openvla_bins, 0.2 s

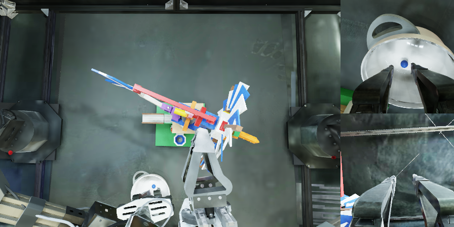R 42 31 276, -12 -99 9, 1 -9 -100, 22. L -52 242 637, 16 -2 99, -96 25 16, 23. Camera 694, -2 -9 -100

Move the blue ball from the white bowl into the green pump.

128 128 128 128 128 128 92 129 128 133 127 128 128 101
